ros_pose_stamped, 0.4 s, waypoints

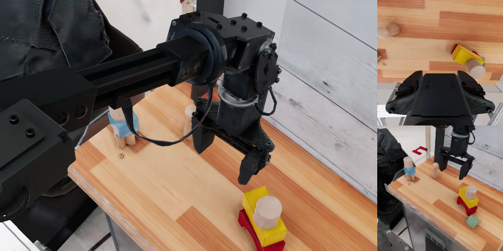R 282 -2 115, -15 -5 -99, 4 -100 4, 56. Camera 33 -181 617, 41 39 -82, 69 -73 0
pose: {position: {x: 0.2817, y: -0.0023, z: 0.1153}, orientation: {x: 0.997, y: 0.019, z: -0.078, w: 0.023}}
gripper: {position: 0.0560}

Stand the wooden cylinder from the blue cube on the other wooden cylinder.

pose: {position: {x: 0.2651, y: 0.1355, z: 0.1235}, orientation: {x: 0.963, y: 0.268, z: -0.023, w: 0.010}}
